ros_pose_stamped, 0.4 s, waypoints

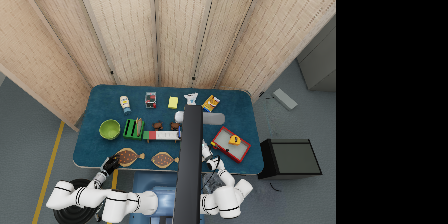R 441 -71 121, -1 100 0, 100 1 0, 75, tips -32 57 140, -35 145 137, -30 80 72, -46 84 67, -64 89 60. L 257 330 138, 64 -58 50, 67 11 -73, 21, tips 34 82 133, 39 119 131, 32 81 71, 49 85 65, 65 90 57. Camera 4 31 1297, 45 -1 -89, 2 -100 2
right_pose: {position: {x: 0.4411, y: -0.0709, z: 0.1214}, orientation: {x: -0.498, y: -0.502, z: -0.495, w: 0.504}}
right_gripper: {position: 0.0749}
right_thumb: {thumb_x: -0.0319, thumb_y: 0.0572, thumb_z: 0.1398}
right_index: {index_x: -0.0354, index_y: 0.1454, index_z: 0.1374}
right_middle: {middle_x: -0.0295, middle_y: 0.0798, middle_z: 0.0722}
right_ring: {ring_x: -0.0464, ring_y: 0.0835, ring_z: 0.0666}
right_little: {little_x: -0.0637, little_y: 0.0888, little_z: 0.0600}
left_pose: {position: {x: 0.2573, y: 0.3302, z: 0.1381}, orientation: {x: -0.066, y: 0.496, z: -0.663, w: 0.557}}
left_gripper: {position: 0.0214}
left_thumb: {thumb_x: 0.0335, thumb_y: 0.0819, thumb_z: 0.1326}
left_index: {index_x: 0.0388, index_y: 0.1193, index_z: 0.1312}
left_middle: {middle_x: 0.0321, middle_y: 0.0806, middle_z: 0.0714}
left_ring: {ring_x: 0.0491, ring_y: 0.0852, ring_z: 0.0651}
left_little: {little_x: 0.0655, little_y: 0.0902, little_z: 0.0574}

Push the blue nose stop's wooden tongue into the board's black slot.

right_pose: {position: {x: 0.4395, y: -0.0706, z: 0.1105}, orientation: {x: -0.498, y: -0.504, z: -0.495, w: 0.504}}
right_gripper: {position: 0.0504}
right_thumb: {thumb_x: -0.0319, thumb_y: 0.0570, thumb_z: 0.1398}
right_index: {index_x: -0.0354, index_y: 0.1452, index_z: 0.1374}
left_pose: {position: {x: 0.2574, y: 0.3299, z: 0.1382}, orientation: {x: -0.066, y: 0.496, z: -0.662, w: 0.557}}
left_gripper: {position: 0.0276}
left_thumb: {thumb_x: 0.0334, thumb_y: 0.0826, thumb_z: 0.1324}
left_index: {index_x: 0.0387, index_y: 0.1187, index_z: 0.1310}
